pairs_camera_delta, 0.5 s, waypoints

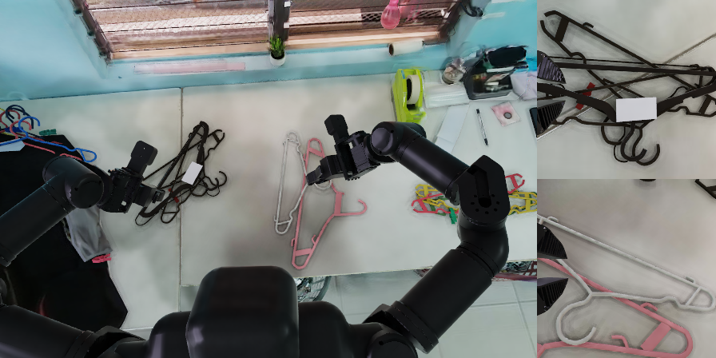R 133 3 1155, -43 31 85, 87 -13 48, 19. L -320 38 1125, 14 6 99, 90 42 -15, 18. Camera 1162, -1 -39 -92

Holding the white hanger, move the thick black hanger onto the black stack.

R: position x=+0 y=+0 z=+0 rotation rx=+0.0 ry=-0.1 rz=+0.0 grip=+1 | L: position x=+0 y=-1 z=-1 rotation rx=+0.2 ry=+0.1 rz=-0.1 grip=+1
